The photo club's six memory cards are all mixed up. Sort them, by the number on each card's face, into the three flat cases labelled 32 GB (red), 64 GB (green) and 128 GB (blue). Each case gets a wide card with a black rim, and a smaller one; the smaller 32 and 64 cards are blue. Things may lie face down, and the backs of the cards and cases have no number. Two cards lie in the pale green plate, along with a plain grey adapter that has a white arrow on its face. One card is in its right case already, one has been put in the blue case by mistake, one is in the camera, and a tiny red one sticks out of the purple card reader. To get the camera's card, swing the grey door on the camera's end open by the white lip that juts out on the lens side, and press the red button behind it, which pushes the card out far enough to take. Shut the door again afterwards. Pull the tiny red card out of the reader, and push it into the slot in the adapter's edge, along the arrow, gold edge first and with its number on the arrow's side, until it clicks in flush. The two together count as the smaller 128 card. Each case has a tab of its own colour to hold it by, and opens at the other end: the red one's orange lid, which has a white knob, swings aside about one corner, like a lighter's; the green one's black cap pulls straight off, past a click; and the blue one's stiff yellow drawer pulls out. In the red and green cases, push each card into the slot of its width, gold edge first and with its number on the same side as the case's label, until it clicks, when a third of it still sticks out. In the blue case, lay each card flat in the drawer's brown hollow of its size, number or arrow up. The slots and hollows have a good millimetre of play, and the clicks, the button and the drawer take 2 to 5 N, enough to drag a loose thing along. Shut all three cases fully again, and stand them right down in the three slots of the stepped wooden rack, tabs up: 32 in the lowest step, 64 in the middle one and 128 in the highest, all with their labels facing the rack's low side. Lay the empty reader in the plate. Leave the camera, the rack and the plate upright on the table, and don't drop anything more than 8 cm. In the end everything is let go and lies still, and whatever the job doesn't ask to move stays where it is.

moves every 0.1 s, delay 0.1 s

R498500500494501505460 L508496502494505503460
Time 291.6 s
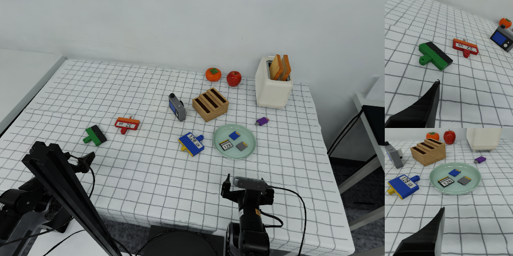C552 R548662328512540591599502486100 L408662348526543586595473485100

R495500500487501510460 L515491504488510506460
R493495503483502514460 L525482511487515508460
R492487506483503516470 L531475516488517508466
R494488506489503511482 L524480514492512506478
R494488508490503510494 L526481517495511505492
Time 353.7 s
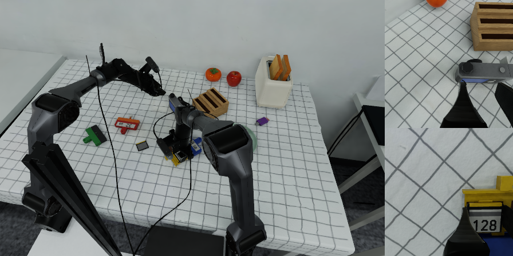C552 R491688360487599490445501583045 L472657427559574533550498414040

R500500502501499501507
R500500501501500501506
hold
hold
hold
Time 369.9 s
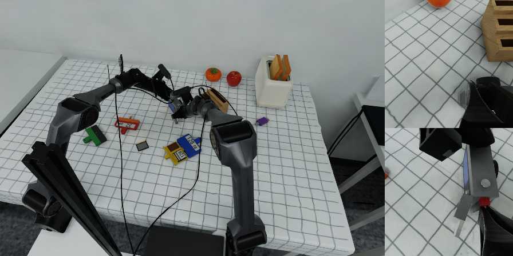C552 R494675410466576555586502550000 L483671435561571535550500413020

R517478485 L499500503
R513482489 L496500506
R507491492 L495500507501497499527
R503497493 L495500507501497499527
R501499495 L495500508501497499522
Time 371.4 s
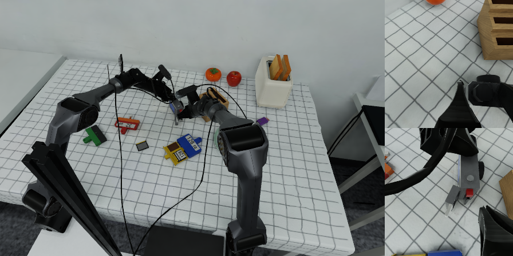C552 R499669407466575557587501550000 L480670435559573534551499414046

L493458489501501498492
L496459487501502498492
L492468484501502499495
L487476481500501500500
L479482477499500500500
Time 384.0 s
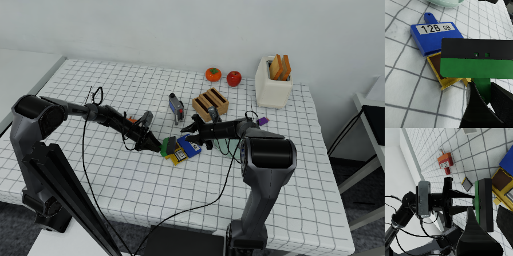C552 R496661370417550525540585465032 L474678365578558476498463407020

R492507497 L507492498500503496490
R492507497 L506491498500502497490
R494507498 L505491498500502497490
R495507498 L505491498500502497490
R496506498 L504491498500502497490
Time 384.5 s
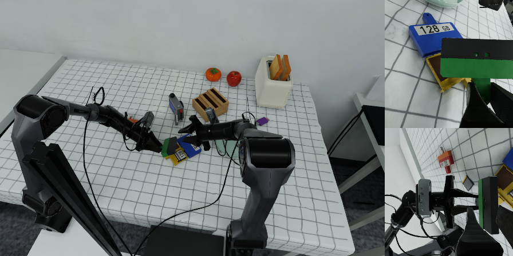C552 R495661370417549525539585464032 L474677365578557475497463407020

R496505498 L503492498500502497490
R497505498 L502494499
R497505498 L501497500
R497504498
R498503499
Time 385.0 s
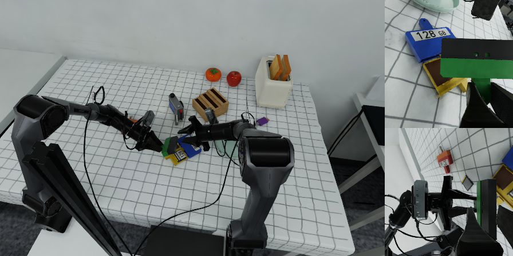C552 R494663370417550524540584463032 L475676364579555473495463407020

hold
hold
hold
hold
R499505498
R498511497500501501500
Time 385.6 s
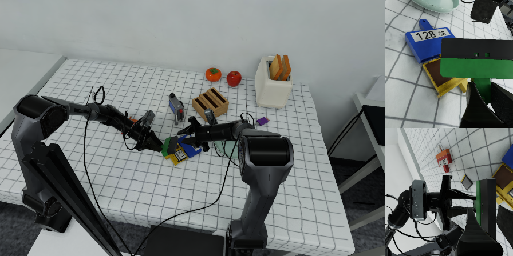C552 R494663369417550524540584463032 L475676364579555473494463407020

R497515495500501502500
R496516496
R491513497
R489510498
R488507499
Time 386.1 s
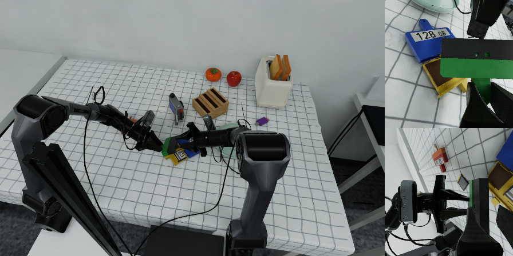C552 R491669368416548525538585463032 L475676364579555473494463407020

R490505499
R491504499
R492504499
R492504499
R493503500
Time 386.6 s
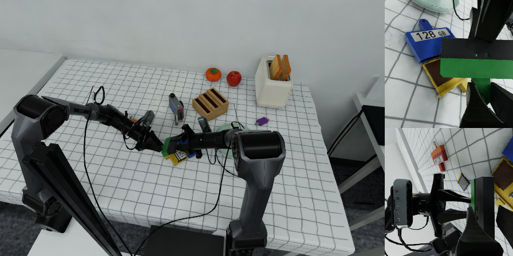C552 R487671367416548525538585463032 L475676365579555473494463407020

R495502500
R496502499
R498501500
hold
hold
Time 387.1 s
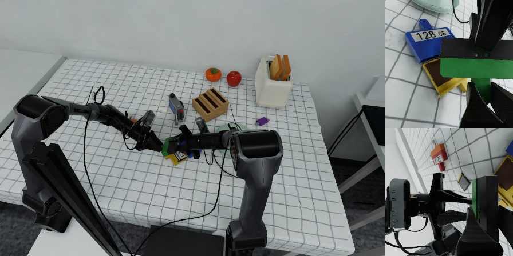C552 R486672367416548525538585463032 L475676364579555473494463407020

hold
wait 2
R500500500500499500468
R500500500500500500468
R500499500500500500482
R500499500501499500487
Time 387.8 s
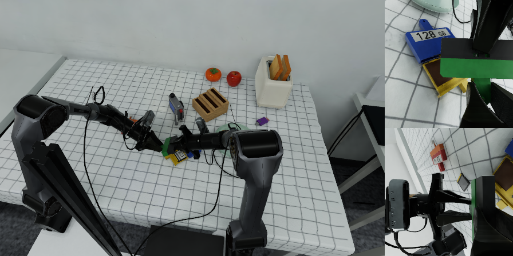C552 R486672367416548525538585463014 L475676365579555473495463407020

R500499500501500501487
R500499500501500501487
hold
hold
hold
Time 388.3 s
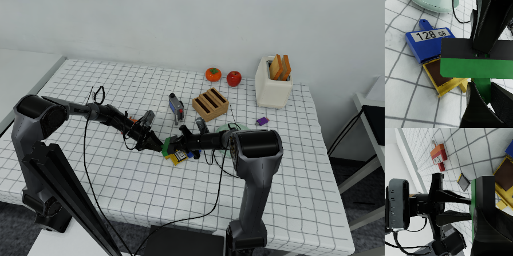C552 R486672367416548525538585463014 L475676365579555473494463407020

hold
hold
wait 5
R503498499
R508496500
R512494500
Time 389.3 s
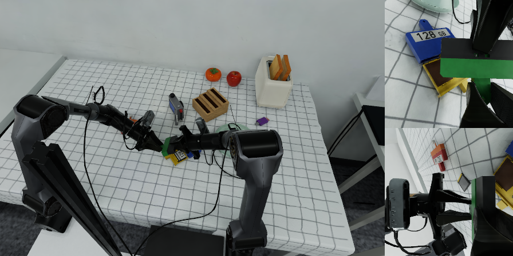C552 R486671367415547525537585463014 L475676365579555473494463407020

R516493501
R523490503
R530488505 L498502501
R527489505501500497490 L498502501
R522491504501499496490 L499502500
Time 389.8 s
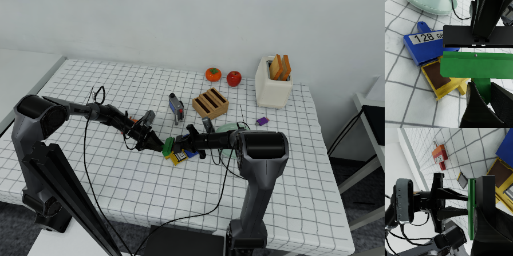C552 R493669366415547523536585463014 L476675364579554473494463407020

R518495502503499492490
R517499499504498489490
R520503496505497485490
R524507496506497481490
R529510495508497477490
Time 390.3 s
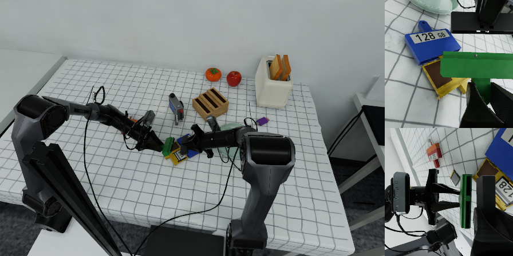C552 R499669364419556520549582469014 L476676364579555473494463407020

R531511493508497475490
R533513492508496474490
R533513490508496474490
R533513491508496474490
R533512491509496474490
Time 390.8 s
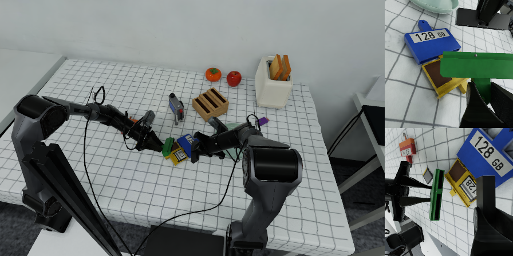C552 R509673358438576520574565482014 L476676364579555473494463407020

R533512492509496474490
R533511492510496474490
R533510492510496474490
R533509493511496474490
R533509495511496474490
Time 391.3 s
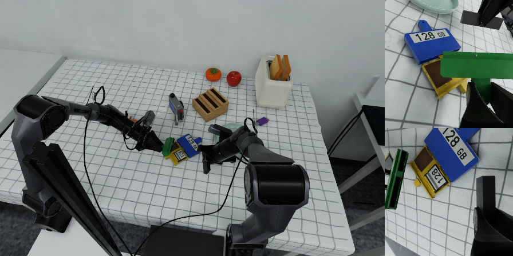C552 R521679350465591521593536498014 L476676364579555473494463407020

R532508496511495474490
R531506497512495476490
R528504499512496479490
R521501503511497484490
R515502507509499489490
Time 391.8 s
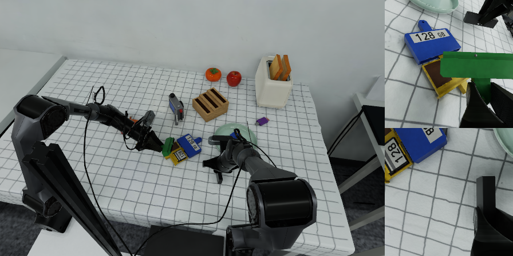C552 R531684345490596526599508508014 L476676364579555473494463407020

R510503509509499492490
R507502509508500495490
R503503510507500497490
R501503511506501499490
R500504512506501500490
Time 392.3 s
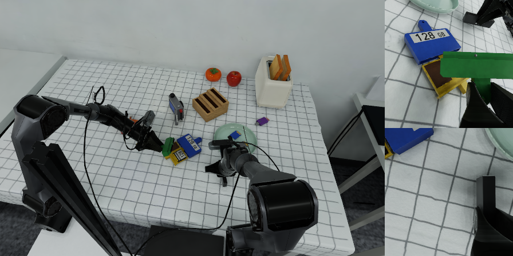C552 R533686345496596529600501509014 L476676364579555473494463407020

R500504511505501500490
R500503511505500500490
R500503510505500500490
R500502507504500500490
R500502506
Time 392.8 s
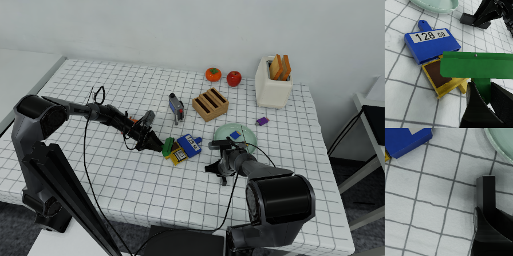C552 R533687346496595532600501509014 L476676364579555473494463407020

R500501505
R500501504
R500501504
R500501504
R500501504502501500518
R500501502501501500518
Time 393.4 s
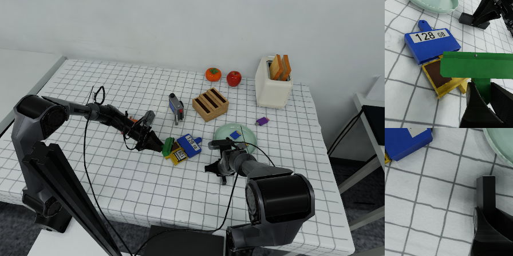C552 R533688347496594533600501509016 L476676364579555473494463407020

R500500501500500500514
R500497504
R500497504
R499497504
R499497504
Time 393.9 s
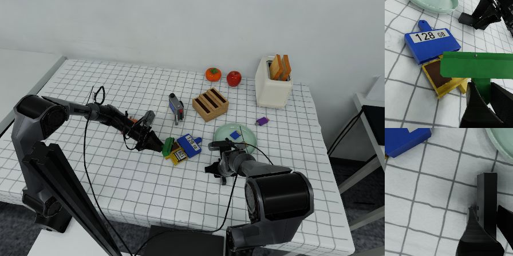C552 R533688346497595532600500509031 L476676364579555473494463407020

R499497504
R499497503
R499498502
hold
hold
